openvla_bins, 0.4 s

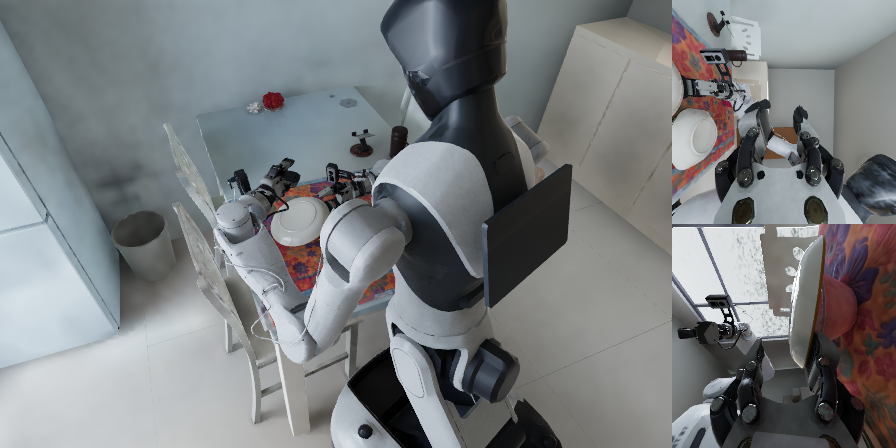R -49 -70 1419, -90 36 -25, 7 69 72, 58. L -125 -155 1198, 46 -65 60, -8 -70 -71, 30. Camera 1054, 0 -72 -69

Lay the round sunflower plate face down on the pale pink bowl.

125 143 139 142 147 107 149 128 128 128 128 128 128 64
